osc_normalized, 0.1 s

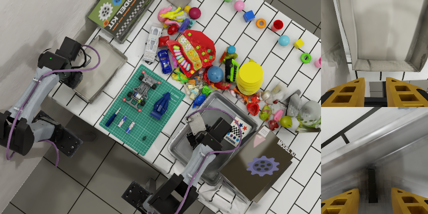R 336 -216 25, 13 22 -97, 89 -46 2, 33. L 216 283 113, 0 1 -100, 2 -100 -1, 20. Camera 213 -105 1422, 8 5 -100, 60 -80 1

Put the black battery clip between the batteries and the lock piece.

[0.002, -0.004, 0.000, 0.000, 0.000, 0.000, 0.36, 0.000, 0.000, 0.000, 0.000, 0.000, 0.000, 0.57]
